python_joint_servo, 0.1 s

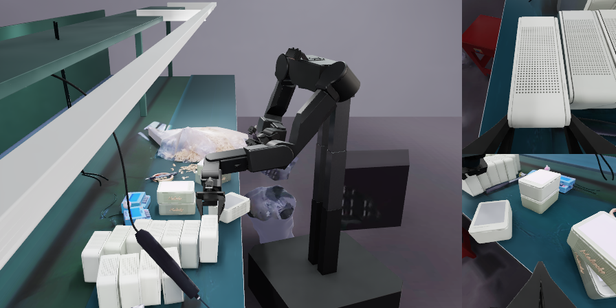R joints -5 26 72 -121 -3 -56 37, 295 -42 142, 86 29 -42, 32 -95 -1, 0. L joints 46 -3 -14 40 27 75 -26, 580 360 95, 25 70 -66, 94 -35 -1, 51. Camera 984 1690 840, -32 -88 -34, -94 34 0
right.servo_j([-0.084, 0.450, 1.248, -2.104, -0.047, -0.971, 0.652])
right.gripper.move(0.000)
left.servo_j([0.804, -0.048, -0.236, 0.705, 0.470, 1.316, -0.448])
left.gripper.move(0.051)

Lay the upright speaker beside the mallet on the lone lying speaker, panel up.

left.servo_j([0.710, -0.101, -0.355, 0.943, 0.394, 1.406, -0.635])
left.gripper.move(0.010)
